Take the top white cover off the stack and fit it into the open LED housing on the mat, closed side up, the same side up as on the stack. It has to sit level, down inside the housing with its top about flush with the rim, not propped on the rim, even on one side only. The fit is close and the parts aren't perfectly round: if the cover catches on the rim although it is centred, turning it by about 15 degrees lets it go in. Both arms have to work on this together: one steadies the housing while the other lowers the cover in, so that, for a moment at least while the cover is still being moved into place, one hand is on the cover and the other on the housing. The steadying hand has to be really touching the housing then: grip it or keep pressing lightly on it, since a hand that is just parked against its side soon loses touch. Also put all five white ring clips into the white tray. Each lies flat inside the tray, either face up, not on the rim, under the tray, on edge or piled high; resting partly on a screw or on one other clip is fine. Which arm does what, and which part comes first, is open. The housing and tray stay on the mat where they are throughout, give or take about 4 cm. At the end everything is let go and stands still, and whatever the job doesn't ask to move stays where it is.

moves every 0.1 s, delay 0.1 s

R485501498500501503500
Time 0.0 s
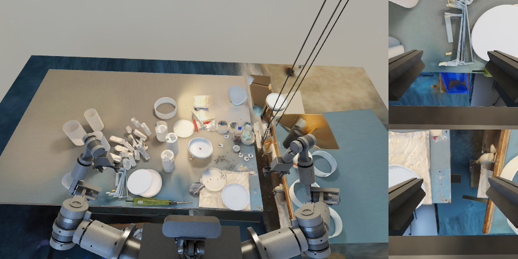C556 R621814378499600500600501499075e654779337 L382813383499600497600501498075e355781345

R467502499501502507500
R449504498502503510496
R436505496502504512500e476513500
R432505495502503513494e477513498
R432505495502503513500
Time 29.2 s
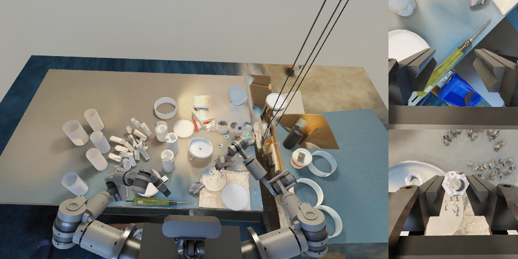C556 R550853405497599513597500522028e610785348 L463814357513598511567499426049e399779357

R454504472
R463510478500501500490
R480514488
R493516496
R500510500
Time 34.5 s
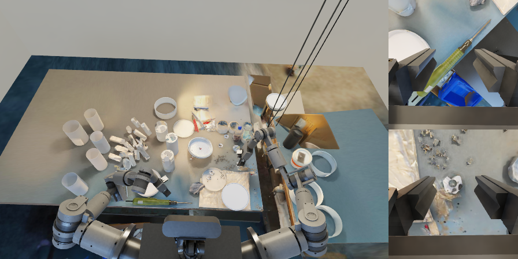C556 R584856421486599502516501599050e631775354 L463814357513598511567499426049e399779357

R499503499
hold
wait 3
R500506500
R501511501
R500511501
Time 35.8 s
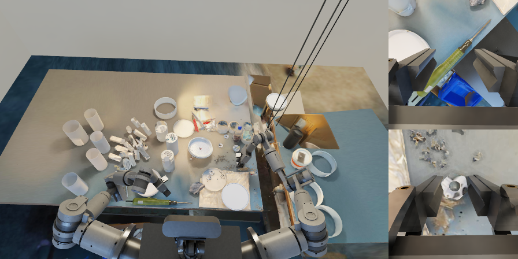C556 R584864420487599502516500599032e630778352 L463814357513598511567499426049e399779357

R500499500500500500469
R500500500500500500469
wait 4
R504487499
R507473498
R492478488500512500490
R476486479500525500490
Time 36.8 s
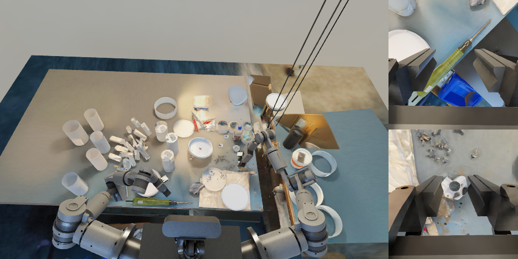C556 R583856419487599504525499597032e631779351 L463814357513598511567499426049e399779357

R468493473500528500490
R465497472500529500490
R463497472500529500490
R462497471500529500490
R462497472500529500490
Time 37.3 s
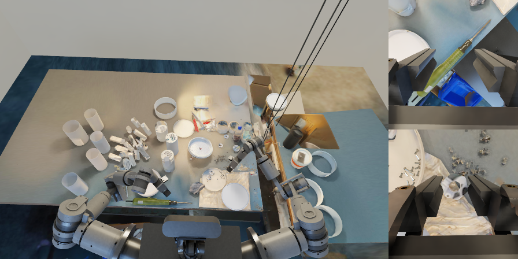C556 R564854405491599510575500566032e621787344 L463814357513598511567499426049e399779357

R462497472500529500490
R462497471500530500490
R462497471500530500490
R462496471500529500490
R461496471500529500490
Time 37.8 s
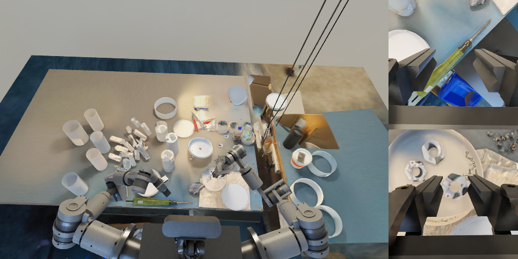C556 R544852390499599514599500512032e602793336 L463814357513598511567499426049e399779357

R472508480500520500490
R483520487499510500490
R493521494499505499490
R497517498
R499509500
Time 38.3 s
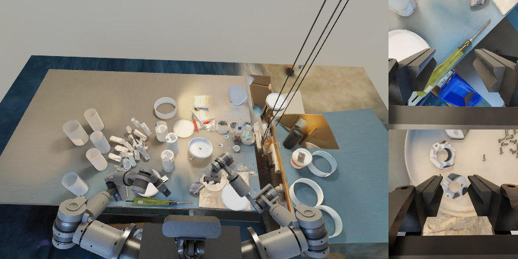C556 R535859384502599513600499491032e590795330 L463814357513598511567499426049e399779357

R500502500
hold
hold
R500500500500500500514
R500500500500500500512
R500500500500500500511
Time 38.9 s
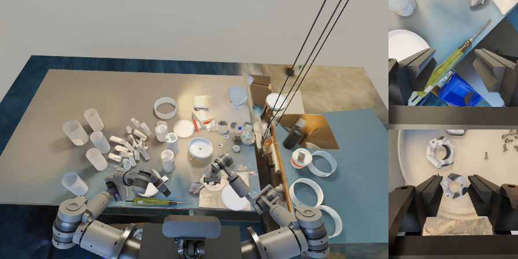C556 R535860384502599513600499491038e590796330 L463814357513598511567499426049e399779357

R500500500500500500505
hold
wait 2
R506491507
R512482514
R516484532504495501500
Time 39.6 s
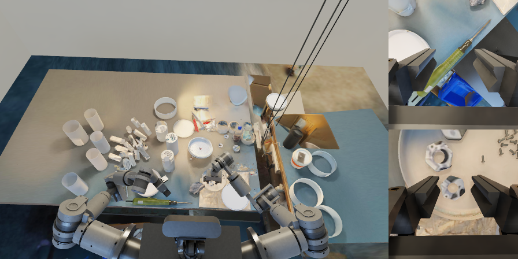C556 R537858386502599513600499491041e592795331 L463814357513598511567499426049e399779357

R517489548508491502500
R517494555509489503505
R515497556510487503505
R516498557510488502506
R516498557510488502500
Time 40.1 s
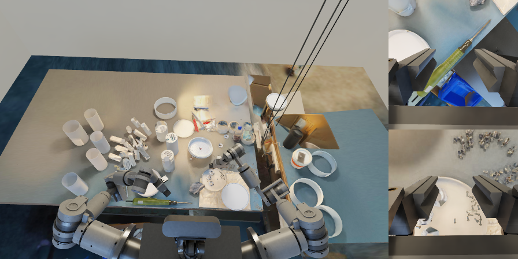C556 R546853412494596527599502512045e603792339 L463814357513598511567499426049e399779357

R515498557510488503500
R516498556510488503500
R516498557510488502505
R515498557510488502505
R509502553508490502505
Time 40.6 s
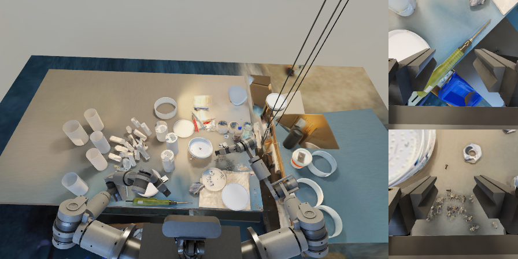C556 R554852442482589542593501537048e614787345 L463814357513598511567499426049e399779357

R504507550506492502500
R498512533503496502500
R495515516
R496509505
R499502501
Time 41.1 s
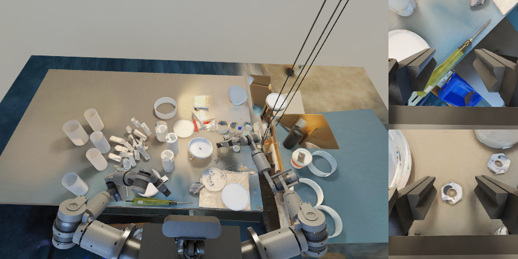C556 R556858460476585546589501545050e612781352 L463814357513598511567499426049e399779357

hold
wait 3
R498505498
R495510495501500499500
R496510497
R499511499
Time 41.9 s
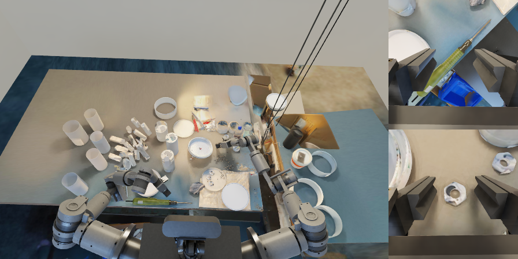C556 R554860460476585547589500546050e611782351 L463814357513598511567499426049e399779357

R500506500500501500460
R500501500500501500460
R500501500500500500461
R500500500500500500470
R500500500500500500470
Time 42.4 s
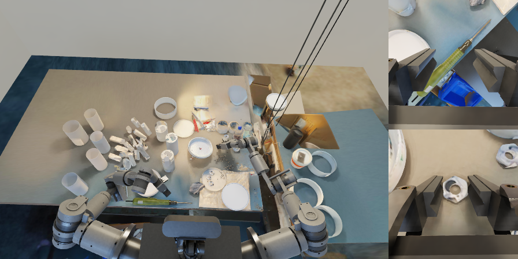C556 R555863460477585547589499545032e611783350 L463814357513598511567499426049e399779357

R500500500500500500470
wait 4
R504489492
R507479484
R503480467500502500490
R499485450499505500490
R495492442499506500490
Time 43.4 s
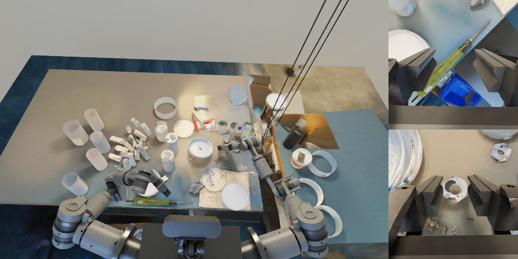C556 R554854446478585548591500541032e617789342 L463814357513598511567499426049e399779357

R491497440500507499490
R490499439500508499490
R490499439500507500490
R490499439500507500490
R489498439499508500490
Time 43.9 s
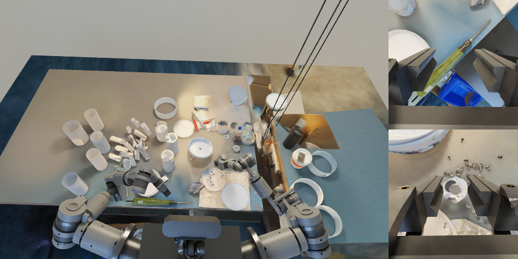C556 R549852414486585551596500527032e617800325 L463814357513598511567499426049e399779357

R491505451499505499490
R492512463500503499490
R496515480
R498516492
R500508499
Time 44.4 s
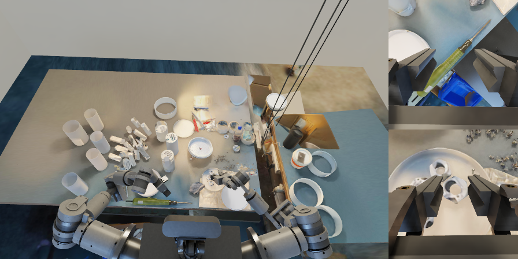C556 R545856397489585551598500521032e614805313 L463814357513598511567499426049e399779357

R500502500
hold
hold
R500500500500500500514
R500500500500500500513
R500500500500500500512
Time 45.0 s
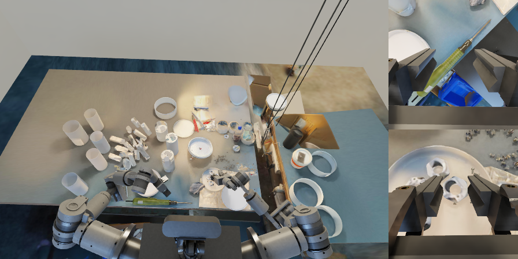C556 R545858397489585551598500521035e614805312 L463814357513598511567499426049e399779357

R500500500500500500505
hold
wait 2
R500486503
R500472507
R504471527504503501500
